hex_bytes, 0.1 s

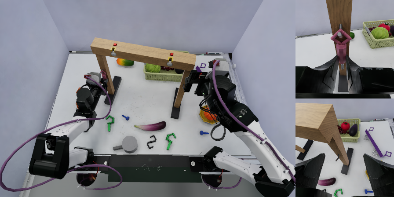R 215 592 443, -9 24 97, 99 14 6, 92. L -216 748 553, 23 -2 97, 97 1 -23, 17. Camera 944, 1 86 51, 100 -1 0

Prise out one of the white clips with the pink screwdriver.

8008008008008008000008338027DD80080B804FFF
